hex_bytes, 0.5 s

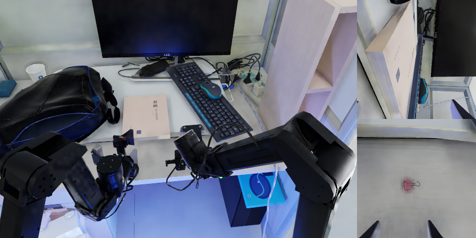R 43 675 527, -9 71 70, 99 0 12, 45. L -146 638 555, 15 10 98, -1 -99 10, 88. Camera 735, 0 69 72, 100 0 0

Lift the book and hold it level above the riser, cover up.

8008008008008008007FF7F27F29227FE8007FF000
